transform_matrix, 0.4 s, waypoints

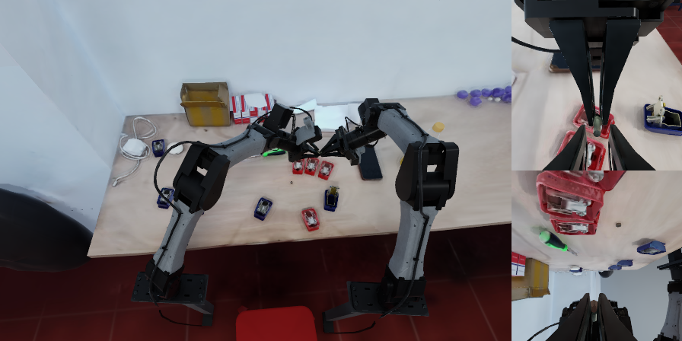R 422 -150 125, -6 77 -63, -100 -6 2, 8. L 420 -118 131, 4 -88 -48, -100 -5 2, 20. Camera -111 48 849, 53 3 -85, 5 -100 -1
right matrix: 0.019 -0.998 -0.055 0.422 -0.632 -0.055 0.773 -0.150 -0.775 0.020 -0.632 0.125; gripper: 0.008
left matrix: 0.042 -0.998 0.037 0.420 -0.475 -0.053 -0.879 -0.118 0.879 0.019 -0.476 0.131; gripper: 0.020

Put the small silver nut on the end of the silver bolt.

right matrix: 0.057 -0.997 -0.055 0.421 -0.644 -0.079 0.761 -0.152 -0.763 -0.008 -0.647 0.123; gripper: 0.000
left matrix: 0.109 -0.992 0.057 0.416 -0.519 -0.106 -0.848 -0.095 0.848 0.063 -0.527 0.140
